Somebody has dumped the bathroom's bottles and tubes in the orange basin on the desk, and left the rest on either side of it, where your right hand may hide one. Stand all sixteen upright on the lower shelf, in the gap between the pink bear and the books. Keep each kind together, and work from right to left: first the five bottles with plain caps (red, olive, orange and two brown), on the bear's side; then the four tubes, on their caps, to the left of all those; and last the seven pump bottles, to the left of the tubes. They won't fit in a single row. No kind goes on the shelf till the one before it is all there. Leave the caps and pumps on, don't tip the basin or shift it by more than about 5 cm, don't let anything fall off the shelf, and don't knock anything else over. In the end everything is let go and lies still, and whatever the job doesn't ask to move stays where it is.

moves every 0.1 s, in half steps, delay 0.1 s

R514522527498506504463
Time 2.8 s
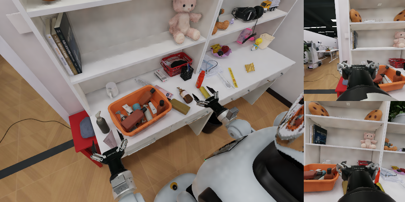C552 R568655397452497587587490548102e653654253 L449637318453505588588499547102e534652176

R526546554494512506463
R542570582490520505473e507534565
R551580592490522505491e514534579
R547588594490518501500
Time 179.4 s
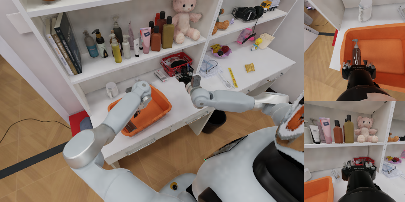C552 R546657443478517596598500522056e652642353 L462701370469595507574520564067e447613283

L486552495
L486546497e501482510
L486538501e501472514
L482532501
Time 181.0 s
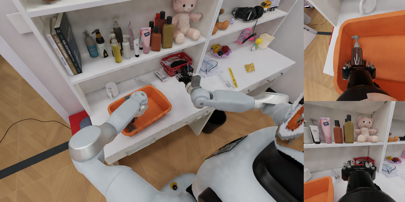C552 R546657443478517596598500522056e652642353 L458718369469595506574521564055e449611286

L500448504
L500442506
L500430504
L500422502
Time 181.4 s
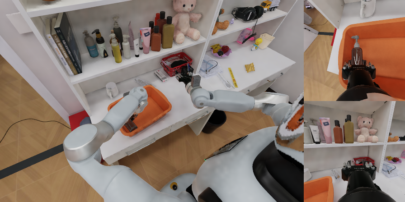C552 R546657443478517596598500522056e652642353 L458709369469595505574521564055e447607285

L500448506e492464497
L502480504e498478502
hold
hold
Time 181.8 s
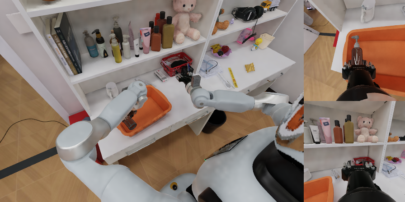C552 R546657443478517596598500522056e652642353 L457701369469595506574521564055e445601284

L502496502
L502496502
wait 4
L492470519522498504490
L483442539542498507490
L476410548555502510490
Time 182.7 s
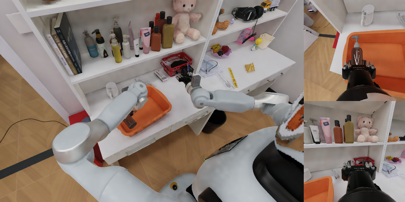C552 R546657443478517596598500522056e652642353 L456697372467593515573515567055e443600281

L478398552561504511490
L476386550563504511490
L476382548563506511490
L474378544563508511490
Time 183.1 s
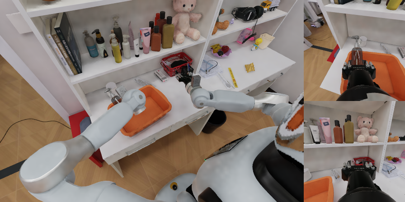C552 R546657443478517596598500522056e652642353 L449674384459574554573491567055e435598265

L473378540561510511490e482524418
L473380536559512515490e488530425
L471380534557514517490
L471376534552518524490
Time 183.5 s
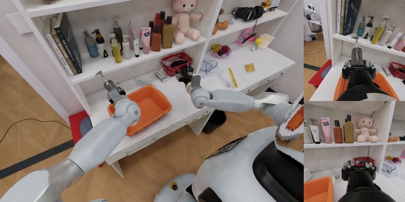C552 R546657443478517596598500522056e652642353 L443647393459538583580472553055e431600249

L465374531550520530490
L463380531547522538490e501522466
L457384533545522546490e502528478
L455406557535520545490
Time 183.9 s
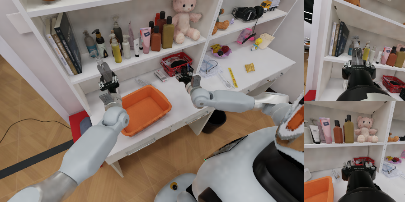C552 R546657443478517596598500522056e652642353 L439619399471496596594478527055e431602243

L452424578526516546490
L456466599514508527490
L455498607503498508490
L467510594e527536584
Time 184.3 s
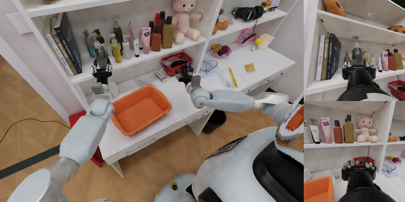C552 R546657443478517596598500522056e652642353 L434608416485476596599498515055e433605253

L474504578e529536568
L469508560
L476514550
L481516537
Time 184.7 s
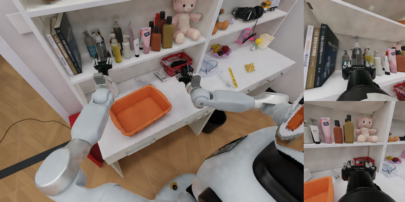C552 R546657443478517596598500522056e652642353 L431609431485476596599499515055e438611267

L484516527
L487516513
L492514503
L496512500
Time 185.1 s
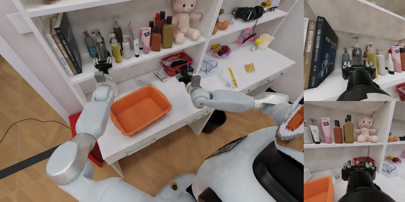C552 R546657443478517596598500522056e652642353 L429613436484476596599499516055e441612273

L498510500
L500508500
L500508500
L500506500
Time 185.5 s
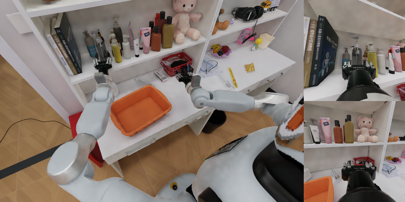C552 R546657443478517596598500522056e652642353 L429613436484476596599498516055e441613273

L500506500
L500508500e502512496
L500506500e502512498
L498506500
L500506500
L498506500
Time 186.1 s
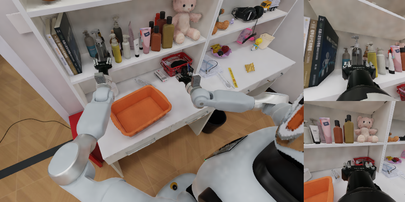C552 R546657443478517596598500522056e652642353 L429613436484475596599498516055e441614273

L500504500
L498504500
L500504500
L500504500
L500504500
L500504500
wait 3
L500504500500500500517
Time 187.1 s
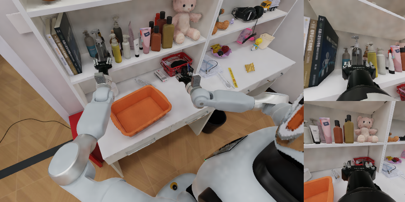C552 R546657443478517596598500522056e652642353 L429613436484475596599498516055e441614273

L500504500500500500517
L498502500500500500515
L500488500502502500505
L500486500
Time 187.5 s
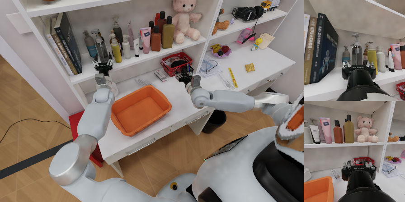C552 R546657443478517596598500522056e652642353 L429616436484477596599499516070e442615273

L498490500
L498494498
L502494472
L506494446
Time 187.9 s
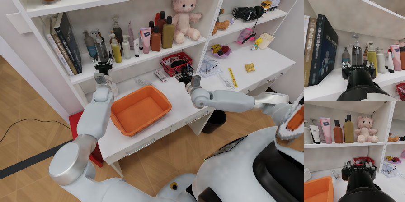C552 R546657443478517596598500522056e652642353 L429614435484476596599498516071e441614271

L520496421
L533498408
L535500388498502496500
L536502374496500494500e480504376
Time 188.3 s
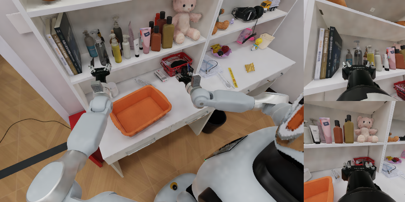C552 R546657443478517596598500522056e652642353 L429613418482476595598498518071e435612256

L515536381486490477500e489510385
L493564391479478460500
L482576402475472458500
L477584406473468458500
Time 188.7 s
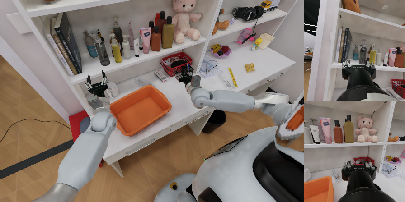C552 R546657443478517596598500522056e652642353 L425622395466492594593482532071e433612235

L473582406473466462500
L473582406471466466500
L472580401468464471500e504508476
L472574399466462475500e505514486
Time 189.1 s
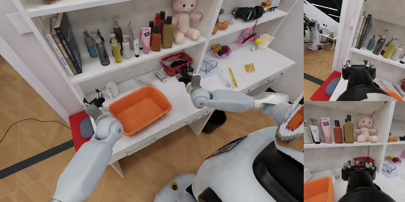C552 R546657443478517596598500522056e652642353 L415641374443523579573469561071e433610227

L478568402464464479500
L479554404463466485500
L494526449478484494500
L505502492
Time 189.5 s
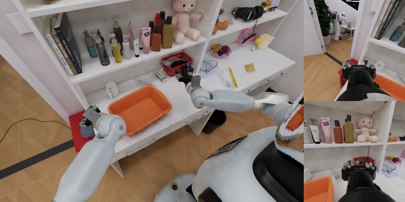C552 R546657443478517596598500522056e652642353 L408655354431549553550480584071e433612226

L506498504
L506498504
L506500504
L504500504
hold
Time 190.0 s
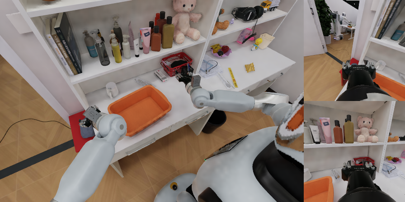C552 R546657443478517596598500522056e652642353 L409655354431549552550481584071e433612226

hold
hold
hold
hold
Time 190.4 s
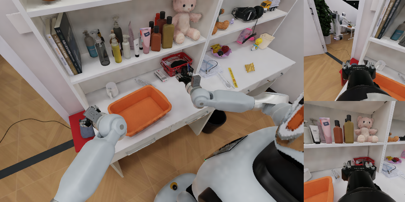C552 R546657443478517596598500522056e652642353 L409655354431549553550481584071e433612227

hold
hold
hold
hold
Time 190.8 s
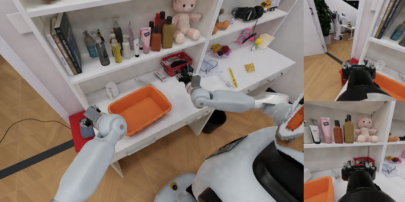C552 R546657443478517596598500522056e652642353 L409655354431549553550481584071e433612227

hold
hold
hold
hold
